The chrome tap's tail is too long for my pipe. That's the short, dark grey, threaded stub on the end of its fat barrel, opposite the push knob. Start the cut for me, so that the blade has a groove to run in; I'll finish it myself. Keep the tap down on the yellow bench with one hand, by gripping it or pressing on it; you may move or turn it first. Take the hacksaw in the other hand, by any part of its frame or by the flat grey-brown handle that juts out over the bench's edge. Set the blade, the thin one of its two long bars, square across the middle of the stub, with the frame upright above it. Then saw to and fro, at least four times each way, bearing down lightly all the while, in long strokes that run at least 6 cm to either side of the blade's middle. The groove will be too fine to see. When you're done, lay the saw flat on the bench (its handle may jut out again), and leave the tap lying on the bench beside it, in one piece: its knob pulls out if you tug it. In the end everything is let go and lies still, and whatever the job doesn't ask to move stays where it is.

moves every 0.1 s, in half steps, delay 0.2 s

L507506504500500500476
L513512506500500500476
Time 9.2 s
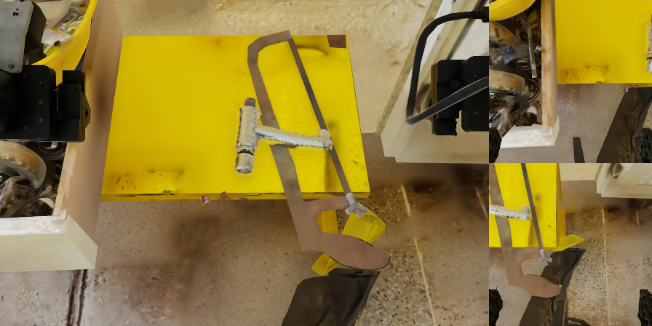C561 R566599324501588548600500498094 L450600324501588547600499500094

L527528515502500501488
L537536521
L553544530506498502500
L559544537512496502500
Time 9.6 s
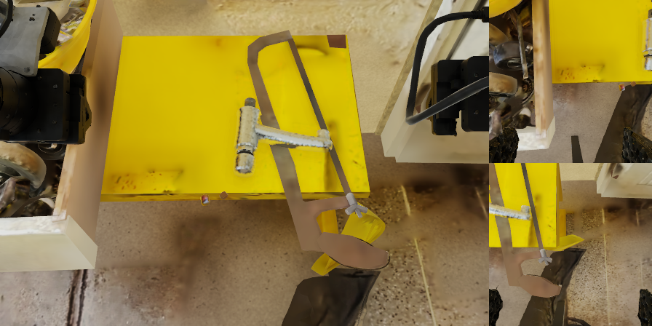C561 R566599324501588548600500498094 L455606325504590543600497497071

L571552547514494503500
L575560555516490501500
L580562563518490502500
L580566569518488502500
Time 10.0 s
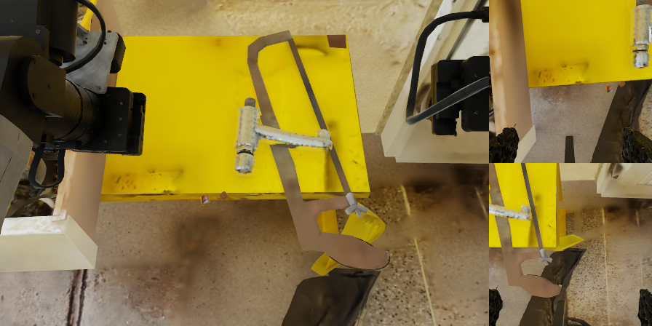C561 R566599324501588548600500498094 L468618329505590542600498492071

L582572576516488501500
L583578579515488501500
L582580576515488499500
L583576574515488499500
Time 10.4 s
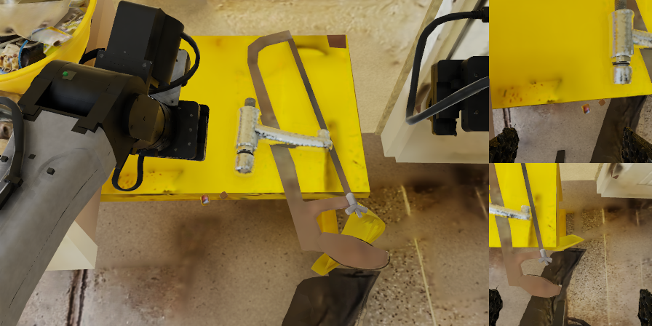C561 R566599324501588548600500498094 L484632337504589545600500491071

L578568570515490499500
L571560564515490499500
L556548554513492498500
L544538544513492500500
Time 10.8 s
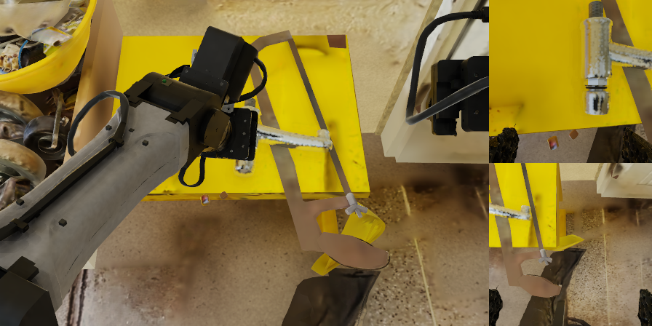C561 R566599324501588548600500498094 L498646345504588547600500492071

L528526535510492501500
L520516528508492501500
L509504522506494500500
L502498518506494500500
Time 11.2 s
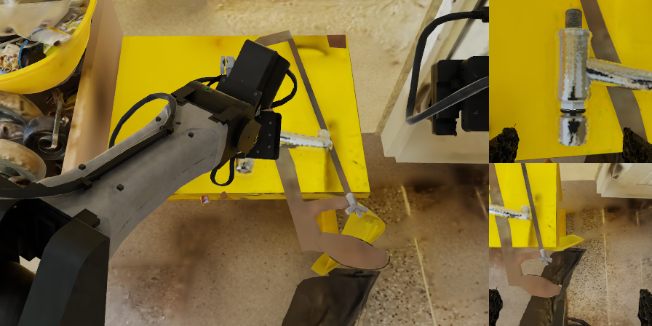C561 R566599324501588548600500498094 L504652349504587549600500493071

L501494515506496502500
L500496513506496502500
L500496513505496504500
L498496512503496503500
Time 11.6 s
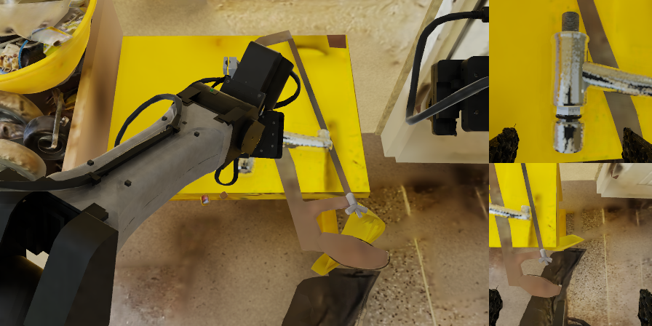C561 R566599324501588548600500498094 L505652350504587550600499494071

L499498510
L501496509
L502492507
L503492503
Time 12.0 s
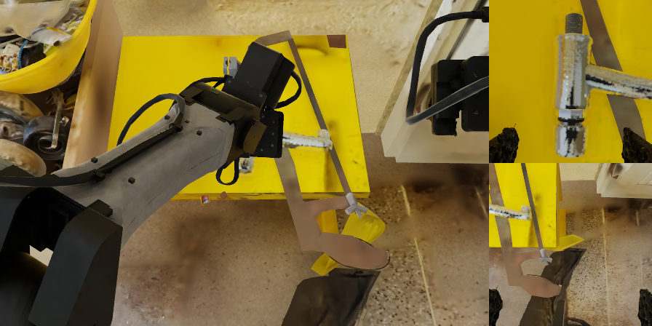C561 R566599324501588548600500498094 L504653351502586551600501495071

hold
hold
L499504497
L499504497
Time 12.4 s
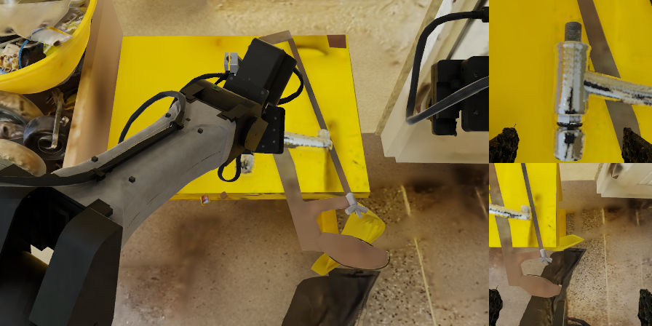C561 R566599324501588548600500498094 L505652352502585552600500495071

L499504497
L499502497
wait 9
L499512497
L500522500
L500546500500502500500
L500568500
L499578504503504499500
L501570509503504497500
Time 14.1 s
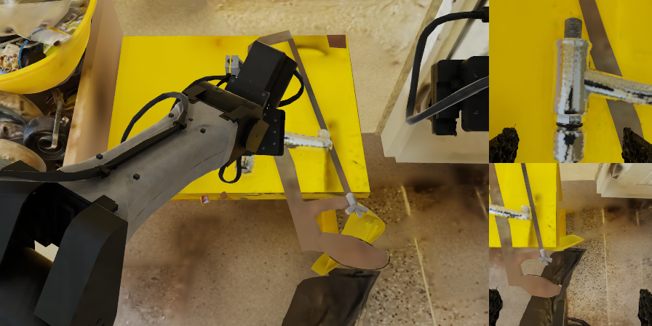C561 R566599324501588548600500498094 L505656351501586551600501495071

L506552515506506496500
L508534515508506494500
L505530516506504496500
L503528516505504497500
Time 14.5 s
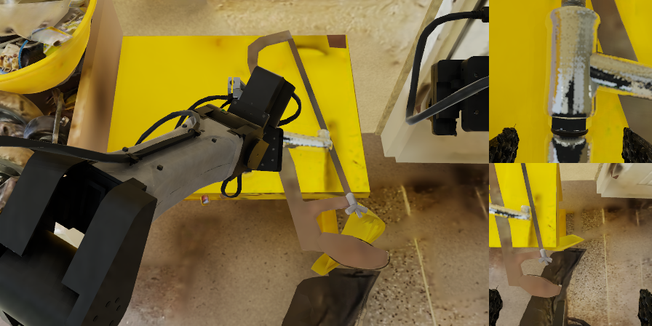C561 R566599324501588548600500498094 L505665352501587550600502494071

L501528515
L499524515
L497518514
L497516516
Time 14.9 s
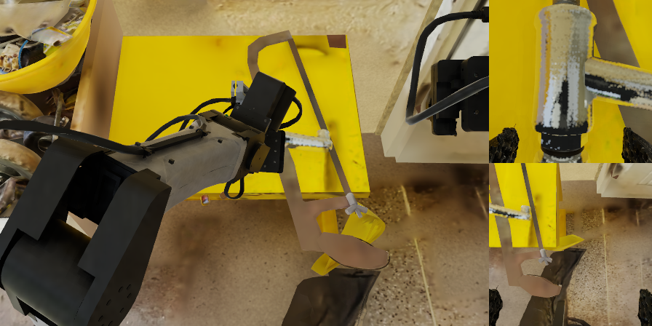C561 R566599324501588548600500498094 L506669353502586550600502494071

L496516518
L497512516
L499506515
L502500513504504495500
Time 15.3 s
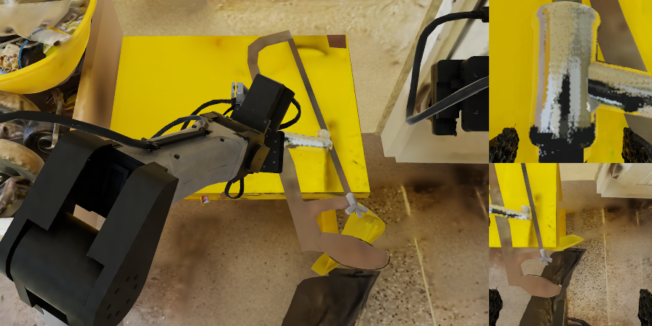C561 R566600324501588548600500498094 L505672354501587550600502494071

L502498513504502495500
L502498513504502495500
L502498513504502495500
L503498511504502495500
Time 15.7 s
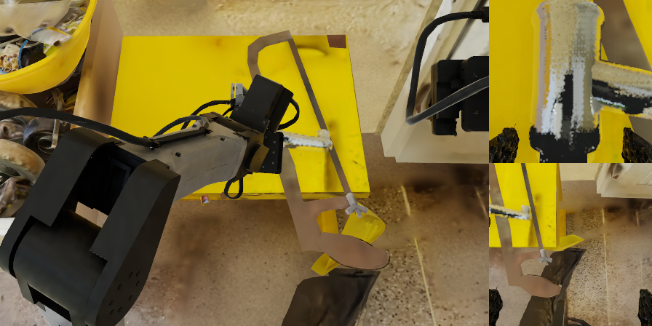C561 R566600324501588548600500498094 L505672354502587550600502494071

L502498507
hold
hold
L499502497
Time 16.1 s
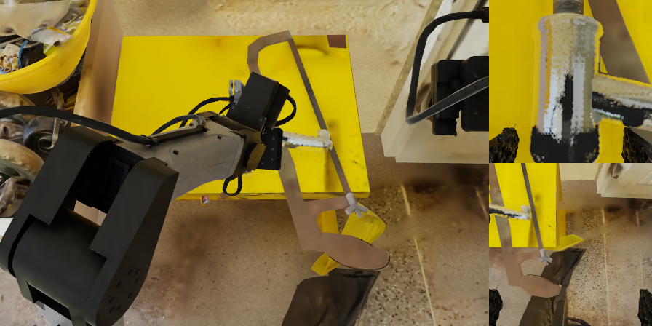C561 R566600324501588548600500498094 L505671356504586552600500493071

L497504497
L497504497
L497504497
L497504497
L497504495
L497504495
L497504495
L497504495
L499504497
L499502497
hold
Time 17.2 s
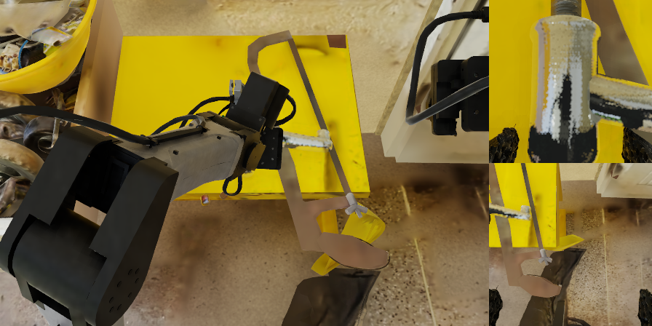C561 R566600324501588548600500498094 L505671356504586552600500493071

hold
L500500500499500502460
L500500500499500502460
L500500500499500502460
L503500499500502500460
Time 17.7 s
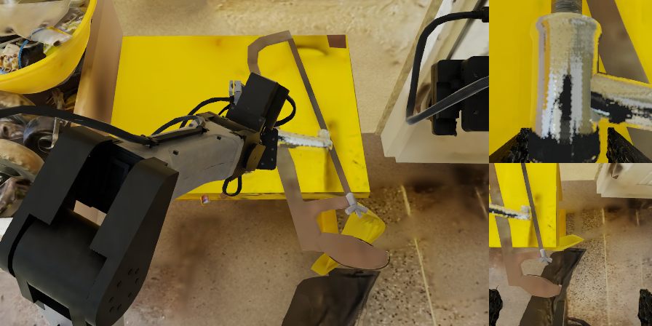C561 R566600324501588548600500498094 L505671356503586552600500493042

L503500499500500500460
L503500499500500500460
hold
hold
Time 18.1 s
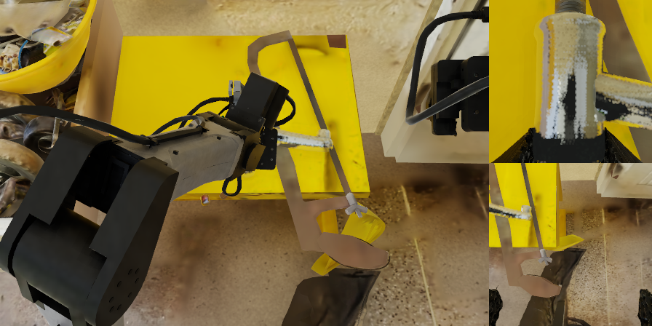C561 R566600324501588548600500498094 L505671356503586552600500493042

L503492499
L503482499
L500462500
L500440500
L500412500
L501384503
L501368509508506494490
L502352518516510491490
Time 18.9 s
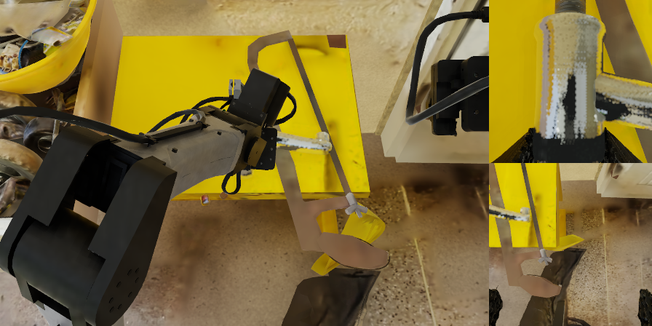C561 R566600324501588548600500498094 L504671354500589545600504493042

L511358529523510487490
L515364543531506483490
L512366553534514480490
L505364554534524480490
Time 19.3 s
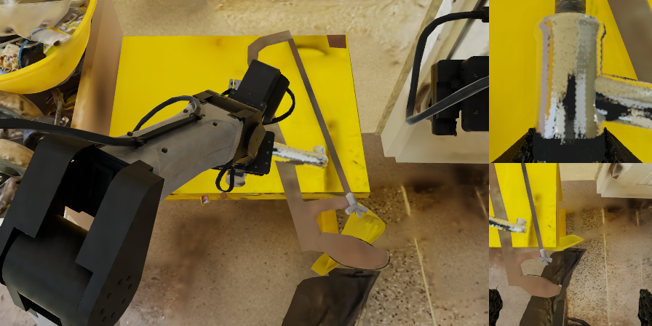C561 R566600324501588548600500498094 L502668349498593537599507487042

L507366555534520480490
L503372554537530479490
L504380550535542478490
R494510506498498499461 L499388546533554477490
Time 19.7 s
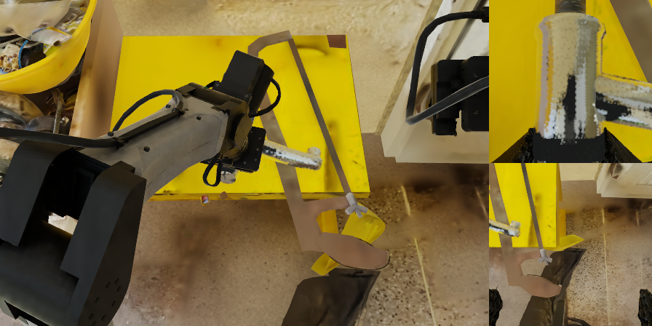C561 R566600324501588548600500498094 L498665350503594535597506478042

R485518512498498499461 L494396542533558477490
R473540525496496501481 L496402537530560479490
R460554537496494501500 L502406530530562479490
R468544538 L516406528530552479490
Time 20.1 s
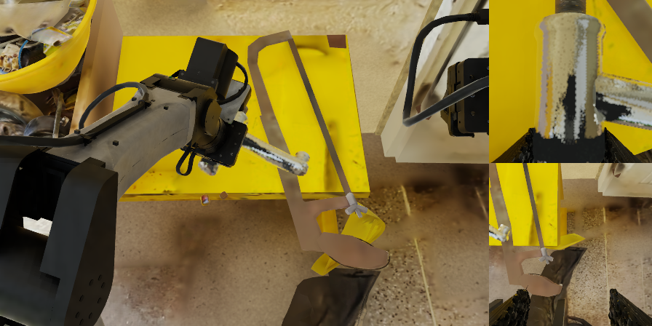C561 R564602325499589546600501501056 L492664352514594532590501457042

R468544544499498497500 L520406528529548478490
R467546548501500498500 L520406528529546478490
R458556551499498497500 L516408528527546477490
R471544541 L516408533528536480490
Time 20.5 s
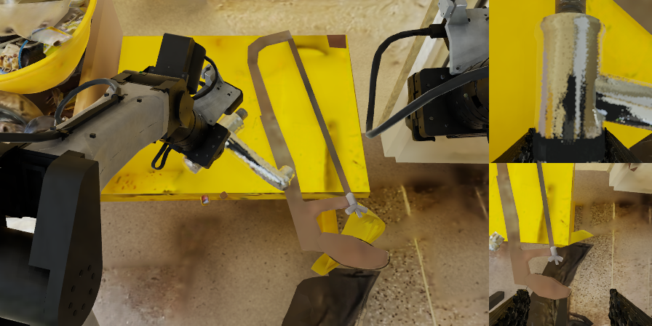C561 R557611329497591542600501506056 L489664350523593528579498439042

R471542543501500498500 L517408537526536479490
R468544546503500499500 L519414538524538479490
R458556551499496497500 L516418533522542478490
R467546542 L517430531520534477490
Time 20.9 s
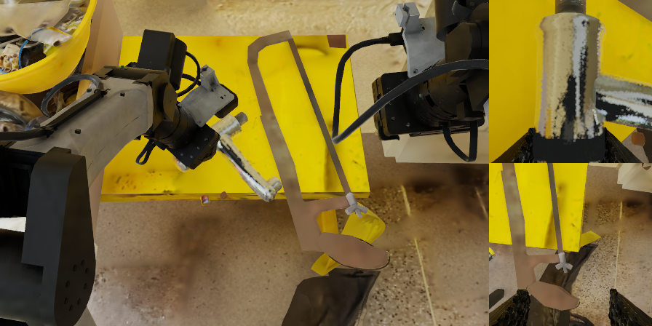C561 R551619334496592539600500510056 L487661351528593525569499428042

R469546542501500498500 L514438522516536478490
R466548544501498498500 L515440518513538479490
R456558549498496499500 L513436519514542477490
R466548539 L517434518516534478490
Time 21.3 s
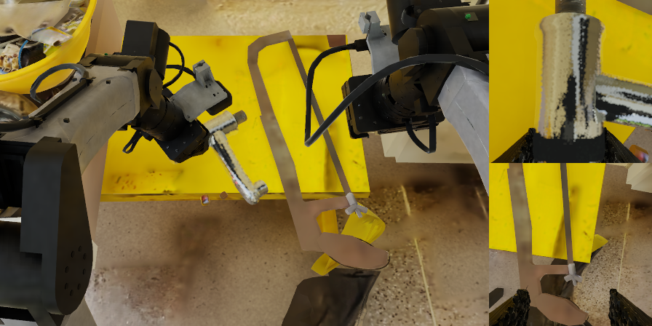C561 R545627340495593536599500514056 L484661352532592521558498418042

R466548539498498499500 L516434516514534477490
R463548540498498499500 L515438511512538477490
R453560545496496499500 L512440508510542478490
R464548539 L515442507510532478490
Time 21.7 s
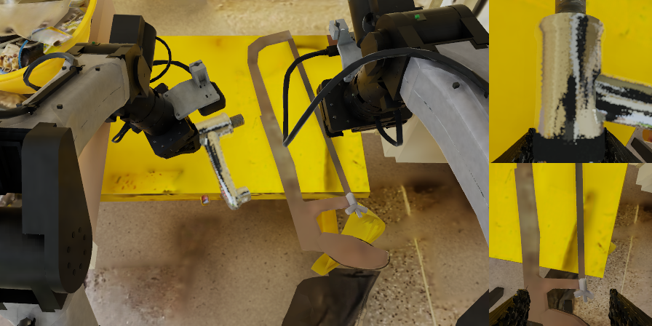C561 R539635345494595532598500518056 L482660353536592517544499410042

R463542540501498498500 L514444503508532477490
R461540546503498499500 L516444497506532477490
R451550551500496500500 L513448498504536476490
R459536545 L516446497504528476490
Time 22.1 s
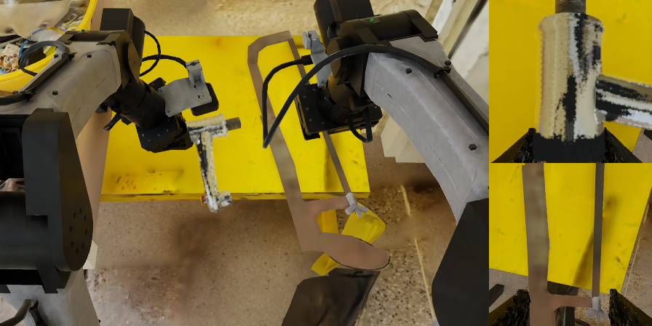C561 R533645349494596527598500522056 L479661354538592512530500405042

R461532548502496501500 L517454493502524475490
R456532551504496501500 L518460489502522475490
R451538553502494501500 L520464490500520475490
R452544543 L522478491499516477490
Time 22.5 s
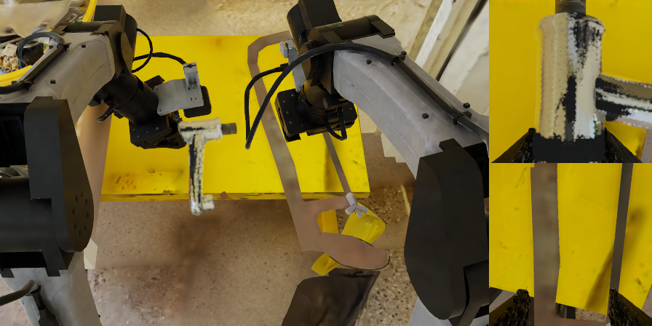C561 R527653355493597524597501525056 L477662355539592508518501402042

R457540540500496500500 L523488493499510477490
R470520532 L525494494501506477490
R480506527 L527500494501502477490
R488498517 L527496494501500477490
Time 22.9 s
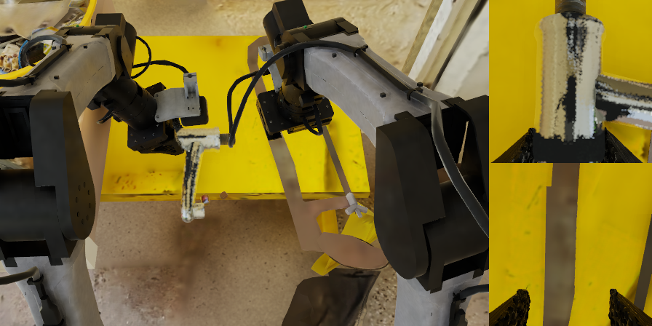C561 R521661360493598521596500529056 L476667354540592504511500401042

R489494515 L527494494499500477490
R489496513 L526490498499500477490
R490498511 L525490496499498477490
R492498512 L523494493499498478490
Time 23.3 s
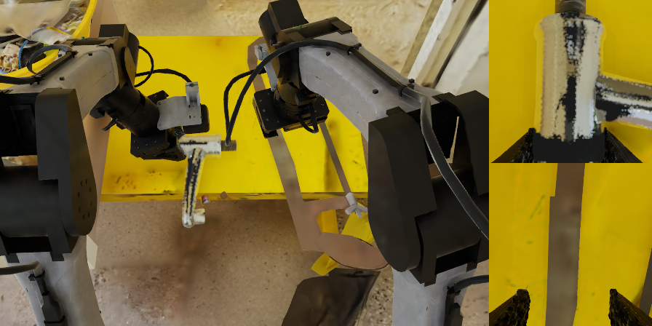C561 R520661360493597522596500529056 L476670355541591505510501401042

R492498512 L520498490496498482490
R492498510 L517502487494498485490
R496500505 L515506486494498487490
L514506484492498487490
